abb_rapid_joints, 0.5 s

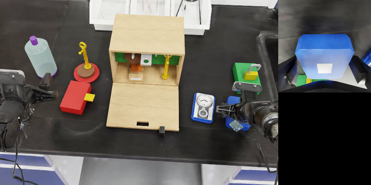R joints 0 124 -77 -7 20 14, 501 -318 16, 51 -6 -86, 13 99 1, 88. L joints 0 90 -45 1 -23 0, 460 306 217, 96 0 -29, 1 100 1, 63. Camera 17 -17 816, 56 4 -82, 7 -100 0
T_ROB_R: MoveAbsJ [0.1,123.7,-77.1,-6.9,19.9,13.7], vmax, fine, tool0;
T_ROB_R: g_MoveTo 88.1;
T_ROB_L: MoveAbsJ [0.1,90.0,-45.5,0.6,-22.6,-0.2], vmax, fine, tool0;
T_ROB_L: g_MoveTo 63.3;

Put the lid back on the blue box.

T_ROB_R: MoveAbsJ [0.2,124.0,-77.7,-9.6,19.9,16.6], vmax, fine, tool0;
T_ROB_R: g_MoveTo 60.5;
T_ROB_L: g_MoveTo 62.6;
